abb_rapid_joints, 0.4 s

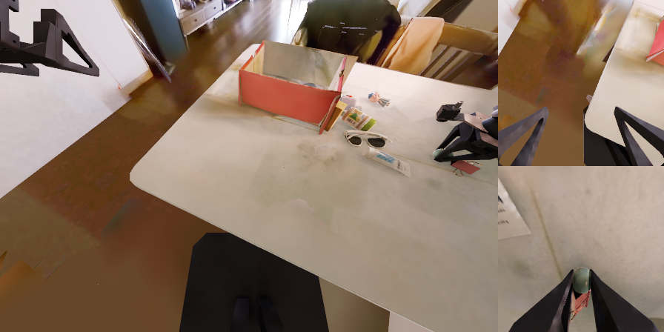R joints -102 85 115 -91 -76 50 65, 432 -476 13, 4 8 -100, 84 -54 -1, 24. L joints 85 -74 -65 132 78 56 -89, 477 333 195, 51 0 -86, 1 -100 0, 99. Torso joints 160. Base. Camera 217 26 328, 50 -1 -87, 0 -100 1
T_ROB_R: MoveAbsJ [-102.3,84.7,115.2,-90.9,-76.1,49.9,65.3], vmax, fine, tool0;
T_ROB_R: g_MoveTo 24.0;
T_ROB_L: MoveAbsJ [84.8,-73.8,-65.0,131.8,77.5,56.2,-88.6], vmax, fine, tool0;
T_ROB_L: g_MoveTo 99.0;
Set_torso [160.0];
Set_base [0.0,0.0,0.0];

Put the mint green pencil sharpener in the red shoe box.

T_ROB_R: MoveAbsJ [-108.2,86.0,111.6,-90.9,-89.5,53.1,78.1], vmax, fine, tool0;
T_ROB_R: g_MoveTo 0.0;
